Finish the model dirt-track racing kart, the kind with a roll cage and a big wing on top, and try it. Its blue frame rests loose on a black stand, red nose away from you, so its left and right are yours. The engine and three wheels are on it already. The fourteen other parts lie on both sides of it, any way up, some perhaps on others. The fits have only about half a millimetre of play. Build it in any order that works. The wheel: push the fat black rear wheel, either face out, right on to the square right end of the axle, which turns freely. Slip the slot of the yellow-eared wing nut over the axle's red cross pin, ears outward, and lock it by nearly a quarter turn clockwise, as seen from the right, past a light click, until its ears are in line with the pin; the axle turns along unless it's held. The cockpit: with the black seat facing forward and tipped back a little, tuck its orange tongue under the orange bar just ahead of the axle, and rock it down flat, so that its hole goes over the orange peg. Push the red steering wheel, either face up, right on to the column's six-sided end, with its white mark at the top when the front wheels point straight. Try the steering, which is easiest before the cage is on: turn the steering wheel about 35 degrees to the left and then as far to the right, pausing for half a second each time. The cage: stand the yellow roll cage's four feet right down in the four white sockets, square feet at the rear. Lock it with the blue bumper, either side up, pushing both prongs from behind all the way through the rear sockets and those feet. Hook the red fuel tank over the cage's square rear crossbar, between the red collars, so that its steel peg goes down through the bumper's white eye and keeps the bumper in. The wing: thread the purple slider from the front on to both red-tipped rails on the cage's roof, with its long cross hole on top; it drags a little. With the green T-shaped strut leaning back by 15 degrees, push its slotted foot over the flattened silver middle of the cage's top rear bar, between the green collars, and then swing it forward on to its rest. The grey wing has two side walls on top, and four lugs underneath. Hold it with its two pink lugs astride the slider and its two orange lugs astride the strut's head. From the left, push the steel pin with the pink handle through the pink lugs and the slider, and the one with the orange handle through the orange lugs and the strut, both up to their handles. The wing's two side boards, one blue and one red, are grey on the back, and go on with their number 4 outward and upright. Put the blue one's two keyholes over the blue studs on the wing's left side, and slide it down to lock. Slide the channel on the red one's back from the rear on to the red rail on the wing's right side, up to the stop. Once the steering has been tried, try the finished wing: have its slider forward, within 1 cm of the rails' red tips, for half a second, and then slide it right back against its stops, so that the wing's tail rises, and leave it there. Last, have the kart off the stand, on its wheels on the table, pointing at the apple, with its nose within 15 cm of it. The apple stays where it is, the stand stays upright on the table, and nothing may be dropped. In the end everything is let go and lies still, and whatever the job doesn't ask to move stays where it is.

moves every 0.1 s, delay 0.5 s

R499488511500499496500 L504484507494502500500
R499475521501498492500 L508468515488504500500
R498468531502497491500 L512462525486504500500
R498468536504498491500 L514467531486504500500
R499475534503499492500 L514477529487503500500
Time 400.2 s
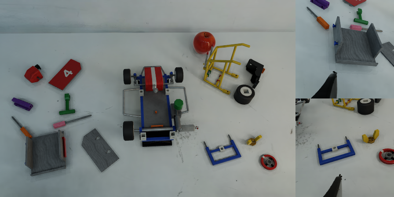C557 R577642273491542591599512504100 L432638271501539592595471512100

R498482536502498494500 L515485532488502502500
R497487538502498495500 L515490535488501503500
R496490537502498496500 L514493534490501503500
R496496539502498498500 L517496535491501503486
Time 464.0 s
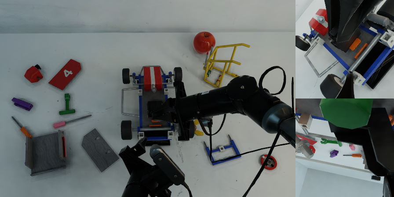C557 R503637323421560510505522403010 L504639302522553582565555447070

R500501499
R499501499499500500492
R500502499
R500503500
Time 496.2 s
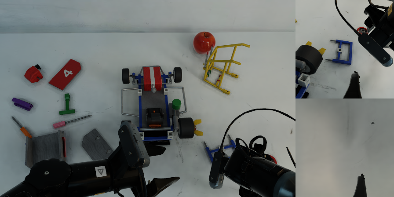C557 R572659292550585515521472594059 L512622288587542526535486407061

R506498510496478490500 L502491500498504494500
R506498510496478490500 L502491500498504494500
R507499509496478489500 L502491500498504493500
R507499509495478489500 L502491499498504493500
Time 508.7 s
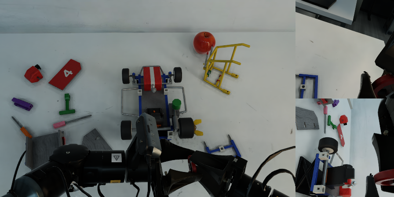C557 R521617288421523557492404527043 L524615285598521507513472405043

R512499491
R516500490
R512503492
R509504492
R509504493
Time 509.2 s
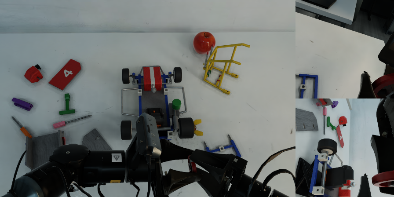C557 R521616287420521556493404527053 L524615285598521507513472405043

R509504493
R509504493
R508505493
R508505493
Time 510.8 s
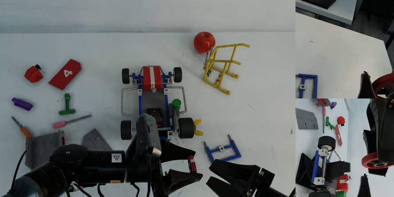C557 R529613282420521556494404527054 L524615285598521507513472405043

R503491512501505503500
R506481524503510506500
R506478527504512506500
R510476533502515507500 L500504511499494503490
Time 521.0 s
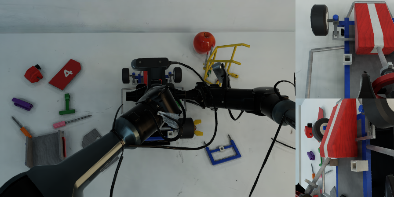C557 R525655351418546534549587502006 L503639345497576565600500505043

L499501499500500502490
L500501500
hold
L500500501
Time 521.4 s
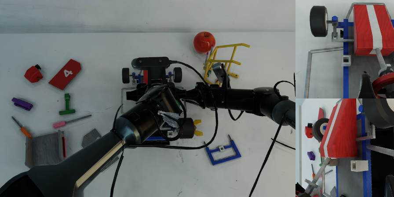C557 R525655351418546534549587502006 L503638345497576565600500505043

L500500502
L500501502
L500501503
L500502504
L500503506
L500504507
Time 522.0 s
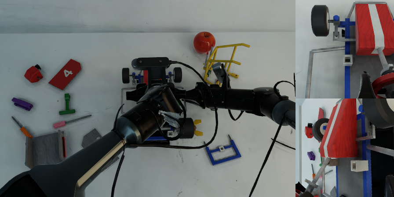C557 R525655351418546534549587502006 L503639346496576565600501505043

L500504506
L500503506
L500503505
L500503504
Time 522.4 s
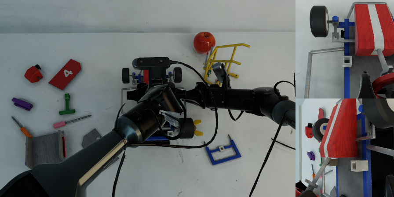C557 R525655351418546534549587502006 L503639346496576565600502505043

L501502504
L500502503
L500501502
L500501502
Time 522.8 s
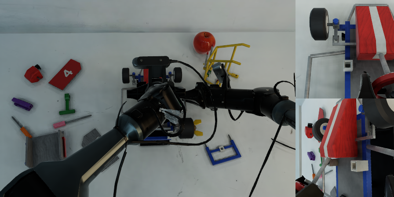C557 R525655351418546534549587502006 L503640348495576565600502505043

L500501502
L500501502
L500501502
L500501502
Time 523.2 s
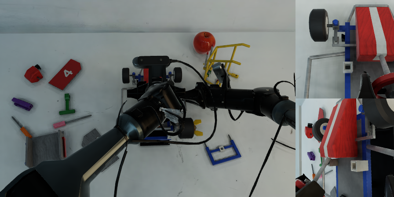C557 R525655351418546534549587502006 L503641348495576565600502505043

L500501502
L500501502
L500501502
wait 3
L500501500500496493490
L500500500499492486490
L500501499499488481490
L500501499500487480490
L500501499500487480490
L500501499500487479490
L500501499500487479490
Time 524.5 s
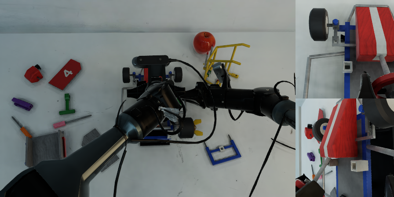C557 R525655351418546535549587502006 L503640349498576565600497508043

L500501499500486479490
L500501499500486480490
L500501499501487480490
L501501499501491487490
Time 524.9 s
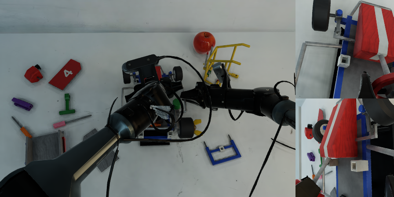C557 R525655351418546535549587502006 L503641349504576565595478520043

L501501499500496493490
hold
hold
hold
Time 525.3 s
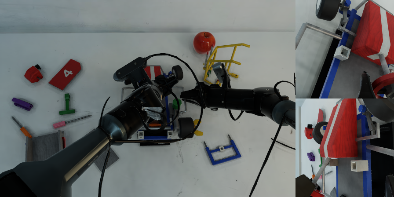C557 R525655351418546535549587502006 L503641349510574567583457535043

hold
hold
hold
hold
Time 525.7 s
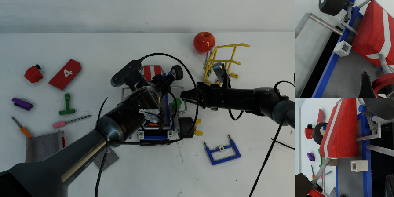C557 R525655351418546535549587502006 L503641349512572568577450539043

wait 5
L500501499500505507490
L500501499500509513490
L500501499500512518490
L500500499500513520490
L500501499499513521490
L500501499499513521490
L499501499499513522490
L499500499500514522490
L499501499500514522490
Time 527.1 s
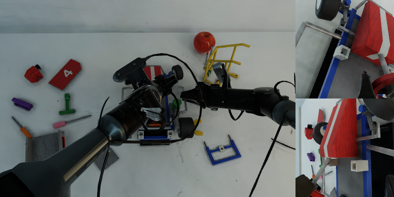C557 R525655351418546535549587502006 L503641349510574567586460532043

L500501499500514522490
L500500499500514522490
L500500499500514522490
L500500499500514522490
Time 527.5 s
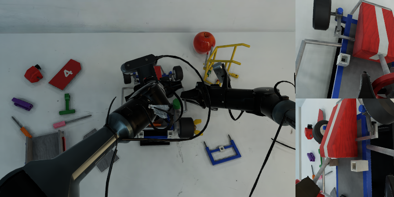C557 R525655351418546535549587502006 L503641349503576565596480518043

L500500499500514523490
L500500499500514523490
L500500499500514522490
L500500498500513522490
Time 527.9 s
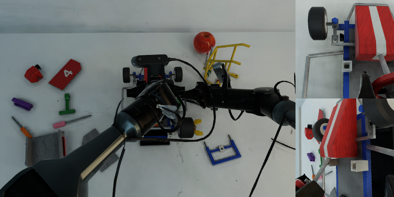C557 R525655351418546535549587502006 L503641349497577564600502503043

L500500499500513522490
L500500499500514522490
L500500498500514522490
L500500499500509515490
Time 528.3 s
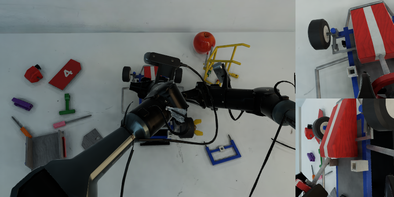C557 R525655351418546535549587502006 L504641349490576564596524487043

L500500499501505509490
L500500499501502504490
hold
hold
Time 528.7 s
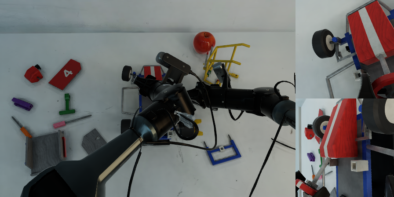C557 R525655351418546535549587502006 L504641349483574565585544472043

hold
hold
hold
hold
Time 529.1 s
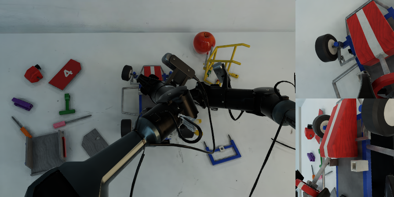C557 R525655351418546535549587502006 L504641349481572566579551467043

hold
L500500499499495493490
L499500499500490486490
L499500499500486480490
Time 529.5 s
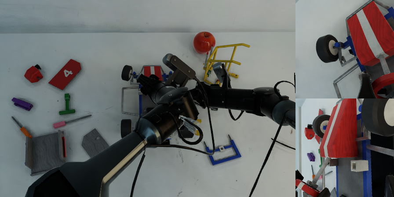C557 R525655351418546535549587502006 L504641349480572567578553467043

L499500499500485477490
L499500500499484476490
L499500500499484476490
L499500499499484476490
